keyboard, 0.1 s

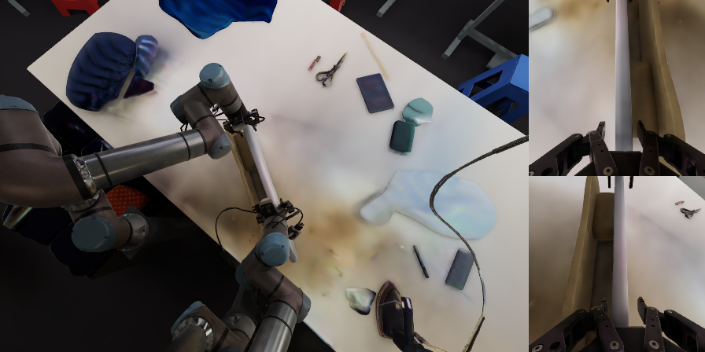R 46 867 69, 5 88 47, 93 -22 31, 53. L -64 840 366, 26 96 -12, -93 21 -31, 55. Camera 974, 0 98 21, 100 0 0

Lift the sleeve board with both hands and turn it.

R> a1 r1 s1 x41 L> a1 r1 x42
